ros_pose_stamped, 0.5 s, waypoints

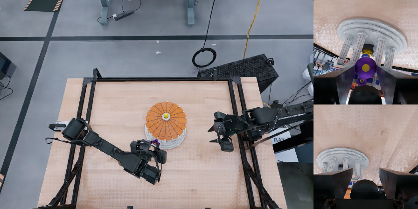R -35 -236 151, -9 60 -80, -100 -5 8, 47. L -65 34 111, 67 -42 -60, 34 90 -25, 37. Camera -265 1 1040, 41 3 -91, 1 -100 -2
right_pose: {position: {x: -0.0354, y: -0.2362, z: 0.1506}, orientation: {x: -0.679, y: 0.661, z: 0.255, w: 0.191}}
right_gripper: {position: 0.0473}
left_pose: {position: {x: -0.0654, y: 0.0342, z: 0.1107}, orientation: {x: 0.108, y: 0.889, z: -0.190, w: 0.402}}
left_gripper: {position: 0.0371}

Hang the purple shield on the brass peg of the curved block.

right_pose: {position: {x: -0.0353, y: -0.2363, z: 0.1506}, orientation: {x: -0.679, y: 0.662, z: 0.255, w: 0.191}}
right_gripper: {position: 0.0478}
left_pose: {position: {x: -0.0581, y: 0.0303, z: 0.1086}, orientation: {x: 0.105, y: 0.891, z: -0.192, w: 0.399}}
left_gripper: {position: 0.0000}
